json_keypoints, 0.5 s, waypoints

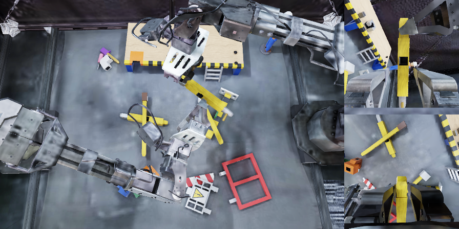R 104 -19 215, -18 8 -98, 84 -51 -20, 16. L 35 -56 200, 94 -31 -15, 5 -30 95, 36. Camera -177 20 787, 31 -1 -95, -3 -100 0
{"right": {"points": [125.6, -29.2, 332.8, 88.8, -10.0, 218.7, 119.3, -28.7, 211.6]}, "left": {"points": [-77.4, -18.5, 218.2, 36.6, -64.3, 227.1, 33.8, -47.4, 173.8]}}

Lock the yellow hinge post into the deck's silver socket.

{"right": {"points": [125.6, -29.4, 332.8, 95.7, -14.5, 217.1, 112.5, -24.7, 213.2]}, "left": {"points": [-46.6, -25.9, 213.7, 68.0, -70.3, 222.0, 65.1, -53.5, 169.8]}}
